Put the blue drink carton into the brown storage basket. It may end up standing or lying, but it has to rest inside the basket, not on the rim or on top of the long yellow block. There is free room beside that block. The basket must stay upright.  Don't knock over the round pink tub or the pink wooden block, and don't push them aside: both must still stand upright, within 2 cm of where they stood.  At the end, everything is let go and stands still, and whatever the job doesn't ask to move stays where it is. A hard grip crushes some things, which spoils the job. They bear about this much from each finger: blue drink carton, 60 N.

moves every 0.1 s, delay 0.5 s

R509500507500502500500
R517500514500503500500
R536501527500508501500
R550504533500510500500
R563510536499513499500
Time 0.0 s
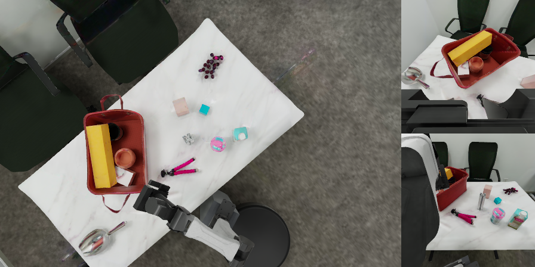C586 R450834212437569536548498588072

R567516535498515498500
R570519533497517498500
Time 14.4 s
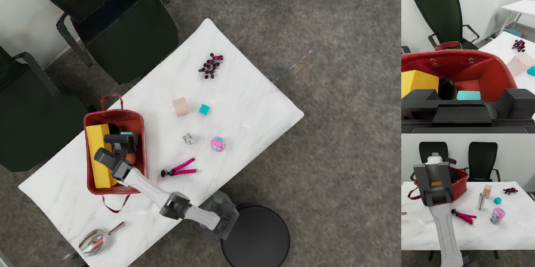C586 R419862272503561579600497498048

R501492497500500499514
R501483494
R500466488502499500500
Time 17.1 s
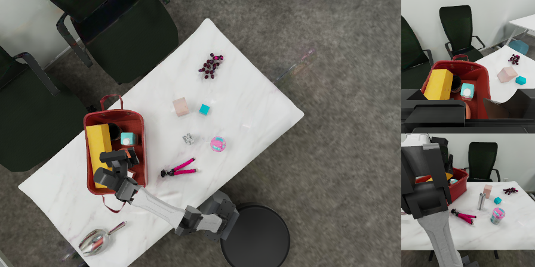C586 R422834258489557582599498515075

hold
hold
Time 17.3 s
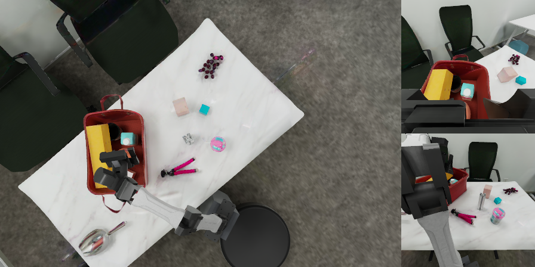C586 R422834258489557582599498515075

hold
hold
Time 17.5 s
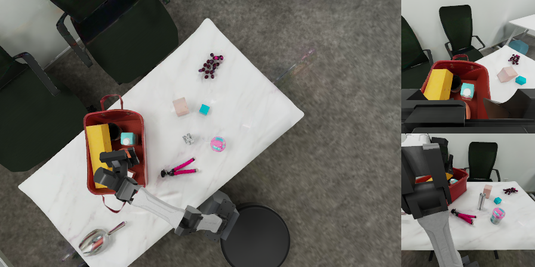C586 R422834258489557582599497515075

hold
hold
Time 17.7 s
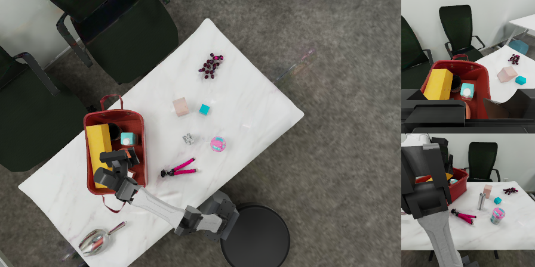C586 R422834258490557582599497515075

hold
hold
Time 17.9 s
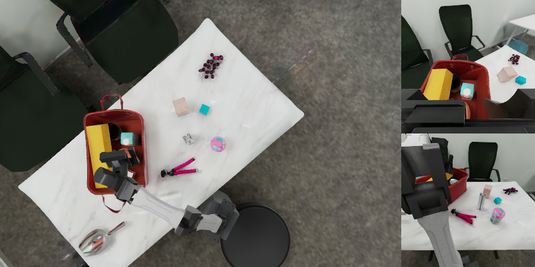C586 R422834258490557582599497515075

hold
hold
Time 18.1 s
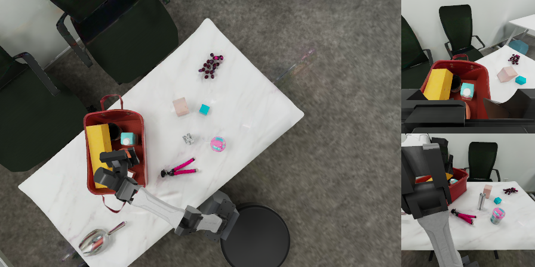C586 R422834258490557582599497515075

done
